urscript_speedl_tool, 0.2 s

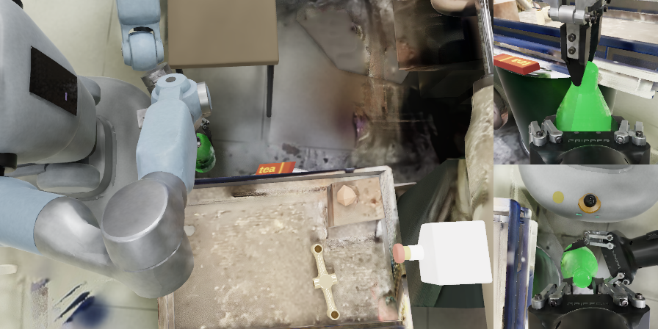R -128 1117 266, 0 100 1, -17 -1 99, 28. L -125 1210 253, 42 55 -72, -86 0 -51, 74. Camera 1656, 0 98 18, 100 0 0

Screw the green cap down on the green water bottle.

speedl(in_tool([0.002, 0.000, 0.004, 0.00, -0.01, 0.81]), a=5) # right
rq_move(199) # right
speedl(in_tool([-0.004, 0.007, -0.001, -0.01, -0.01, 0.00]), a=5) # left
rq_move(174) # left
